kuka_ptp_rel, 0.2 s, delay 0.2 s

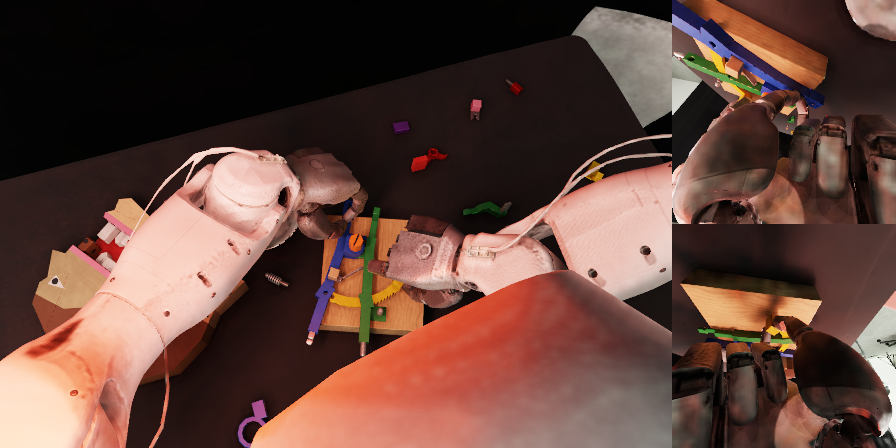R joints 103 -39 -52 116 -108 -14 -35, 341 -98 62, 12 3 -99, -90 -42 -12, 11, tips -47 -84 193, -46 -103 194, -28 -77 96, -8 -81 89, 9 -88 81. L joints 80 -18 -13 63 -108 6 24, 452 -63 61, -19 -18 -97, 66 -75 1, 0, tips -45 90 186, -45 96 188, -29 79 95, -10 81 92, 9 87 82. Camera 186 62 801, 34 -14 -93, -37 -93 0

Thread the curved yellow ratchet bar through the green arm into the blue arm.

R: PTP_REL {A1 -0.47, A2 0.30, A3 0.78, A4 0.07, A5 1.07, A6 0.57, A7 -0.76}
R: GRIP(0.0)
